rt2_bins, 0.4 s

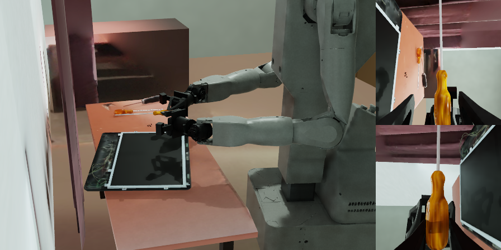R 567 44 170, 57 82 -8, 0 -10 -100, 24. L 590 107 166, 61 -79 -8, 1 -9 100, 48. Base. Camera 606 1826 877, -6 -92 -39, -100 6 0

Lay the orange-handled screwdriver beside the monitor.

0 127 129 128 129 128 128 255 129 127 127 128 129 127 115 128 128 128
